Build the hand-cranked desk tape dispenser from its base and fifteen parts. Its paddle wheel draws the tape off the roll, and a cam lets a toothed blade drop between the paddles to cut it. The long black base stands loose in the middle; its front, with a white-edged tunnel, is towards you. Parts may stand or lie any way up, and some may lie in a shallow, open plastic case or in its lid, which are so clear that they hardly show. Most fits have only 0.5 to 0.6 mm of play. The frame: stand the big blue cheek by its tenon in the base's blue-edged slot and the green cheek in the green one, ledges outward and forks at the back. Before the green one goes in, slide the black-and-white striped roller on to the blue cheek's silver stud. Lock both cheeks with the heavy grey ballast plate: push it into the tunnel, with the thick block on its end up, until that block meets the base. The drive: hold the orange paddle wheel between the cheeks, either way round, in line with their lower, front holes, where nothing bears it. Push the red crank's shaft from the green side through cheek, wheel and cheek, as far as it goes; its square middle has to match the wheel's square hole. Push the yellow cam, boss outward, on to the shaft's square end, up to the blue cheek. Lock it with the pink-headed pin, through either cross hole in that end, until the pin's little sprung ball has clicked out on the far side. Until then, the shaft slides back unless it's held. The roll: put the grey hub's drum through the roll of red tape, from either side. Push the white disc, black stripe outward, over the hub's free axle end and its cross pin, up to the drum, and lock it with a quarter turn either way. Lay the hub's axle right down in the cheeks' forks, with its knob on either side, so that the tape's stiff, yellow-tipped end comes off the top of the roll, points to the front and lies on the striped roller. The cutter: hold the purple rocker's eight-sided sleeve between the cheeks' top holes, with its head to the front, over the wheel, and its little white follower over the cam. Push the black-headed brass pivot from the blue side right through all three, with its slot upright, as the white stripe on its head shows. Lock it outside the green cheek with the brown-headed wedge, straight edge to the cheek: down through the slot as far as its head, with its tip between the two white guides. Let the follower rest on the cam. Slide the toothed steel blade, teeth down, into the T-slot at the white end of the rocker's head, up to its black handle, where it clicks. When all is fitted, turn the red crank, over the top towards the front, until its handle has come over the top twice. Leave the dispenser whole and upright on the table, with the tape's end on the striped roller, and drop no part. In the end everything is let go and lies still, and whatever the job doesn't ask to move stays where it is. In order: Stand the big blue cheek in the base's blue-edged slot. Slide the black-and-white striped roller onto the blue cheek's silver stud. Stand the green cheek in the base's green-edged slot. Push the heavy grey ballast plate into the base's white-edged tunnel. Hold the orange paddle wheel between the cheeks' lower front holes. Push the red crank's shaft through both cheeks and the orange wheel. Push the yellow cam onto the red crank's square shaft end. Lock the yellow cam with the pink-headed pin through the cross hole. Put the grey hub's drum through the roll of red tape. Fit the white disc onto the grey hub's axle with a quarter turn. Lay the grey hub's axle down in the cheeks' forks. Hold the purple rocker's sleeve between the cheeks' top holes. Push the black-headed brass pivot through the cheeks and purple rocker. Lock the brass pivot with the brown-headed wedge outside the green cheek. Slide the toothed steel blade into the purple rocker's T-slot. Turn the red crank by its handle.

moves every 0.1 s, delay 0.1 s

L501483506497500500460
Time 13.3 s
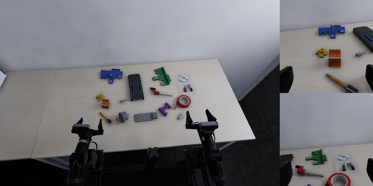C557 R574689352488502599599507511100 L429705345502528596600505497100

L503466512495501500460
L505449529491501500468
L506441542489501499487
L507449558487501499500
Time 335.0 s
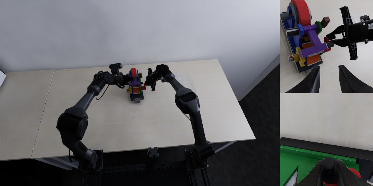C557 R508729424462591518515526405015 L480690401548573548587455480026

R504486487
R504490485
R504492484
R503495483
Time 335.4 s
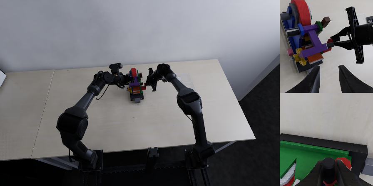C557 R509725420462591518515525404015 L480690401548573548587455480026

R503498484
R503501484
R502504485
R502506486
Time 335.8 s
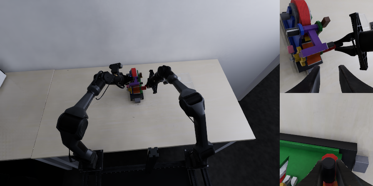C557 R510725415462591517515525404015 L480690401548573548587455480026

R502508487
R502511489
R501512491
R501514494
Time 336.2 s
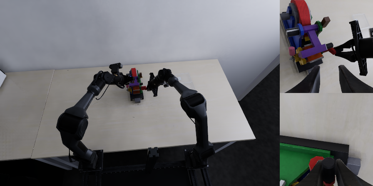C557 R511729411463591517515524404015 L480690401548573548587455480026

R501514496
R501514499
R500512501
R500510502
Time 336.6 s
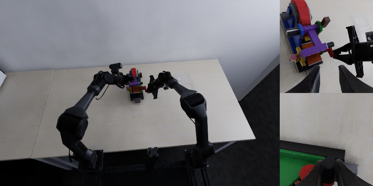C557 R511732410462591518516525404015 L480690401548573548587455480026

R500510503
R500510504
R500510505
R500508505
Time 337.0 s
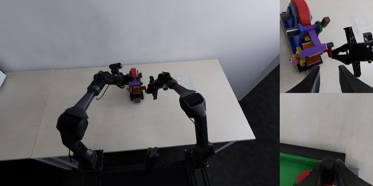C557 R511735410462591517515525404015 L480690401548573548587455480026

R500507505
R500506506
R500504504
R500503503
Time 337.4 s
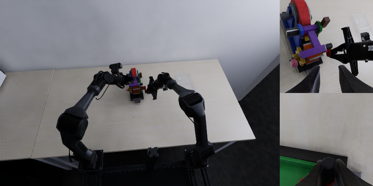C557 R510737411462591517516525404015 L480690401548573548587455480026

R500502502
R500501502
R500501502
R500501502
hold
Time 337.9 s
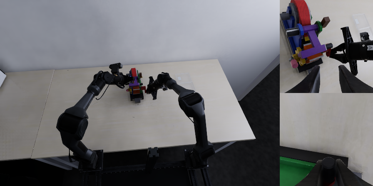C557 R510737411462591517516525404015 L480690401548573548587455480026

hold
hold
hold
hold
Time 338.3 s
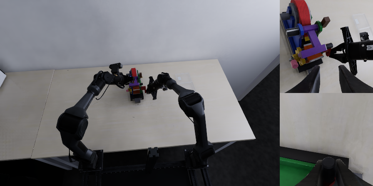C557 R510737412462591518515525404015 L480690401548573548587455480026

hold
R502501502
R502503504
R501505507
R501506510
R501505513
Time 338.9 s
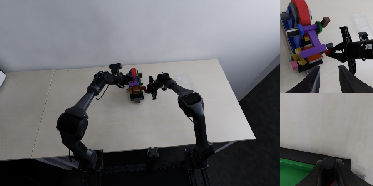C557 R510738413462591518515525404015 L480690401548573548587455480026

R501503514
R501500514
R501498512
R501495511
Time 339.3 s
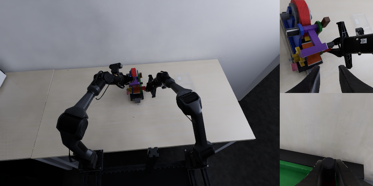C557 R509739419462590519515527405015 L480690401548573548587455480026

R501494510
R501491508
R502490507
R502488506
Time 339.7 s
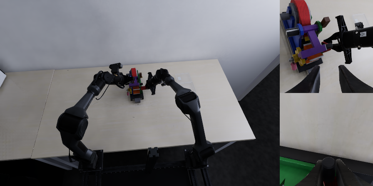C557 R508737423462591519516526405015 L480690401548573548587455480026

R503486505
R503484503
R503483501
R504483498
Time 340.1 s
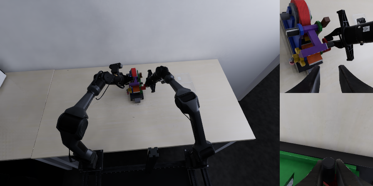C557 R508733425462591519516526405015 L480690401548573548587455480026

R504483496
R504483493
R505481490
R505481487
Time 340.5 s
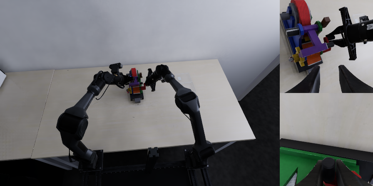C557 R508730424462591518515526405015 L480690401548573548587455480026

R505484485
R504488483
R504491482
R503494482
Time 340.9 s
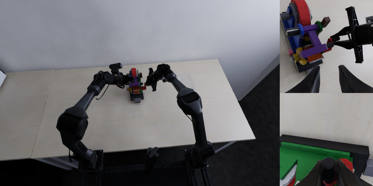C557 R510726420462591519514526404015 L480690401548573548587455480026

R503497481
R504500481
R503503481
R503506482
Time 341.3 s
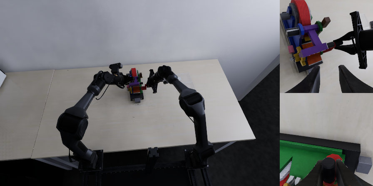C557 R510725416462591520514526405015 L480690401548573548587455480026

R503509483
R502512484
R502515486
R502518488
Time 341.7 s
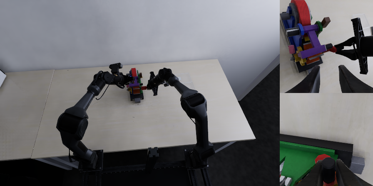C557 R511727412462590520514527405015 L480690401548573548587455480026

R502519491
R502515495
R501512498
R500512499
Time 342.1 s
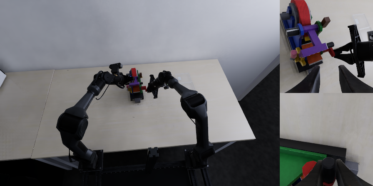C557 R511731410462591518515526405015 L480690401548573548587455480026

R500513499
R500511500
R500509501
R500508501
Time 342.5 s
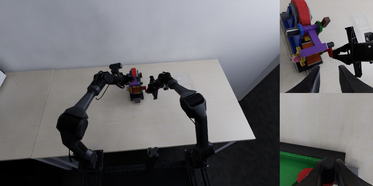C557 R511734410463591518516525405015 L480690401548573548587455480026

R500505501
R500503500
hold
hold
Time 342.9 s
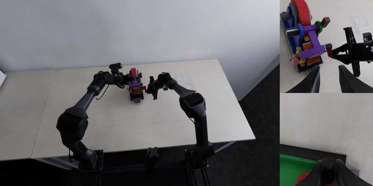C557 R511735410463591518515525405015 L480690401548573548587455480026

hold
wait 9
R501499499500500500515
R501498500500499499515
R501498500500499499513
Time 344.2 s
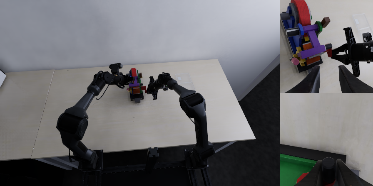C557 R511735410462591518515525405028 L480690401548573548587455480026

R501498500
R501498500
R501498500
R501498500
R501498500
hold
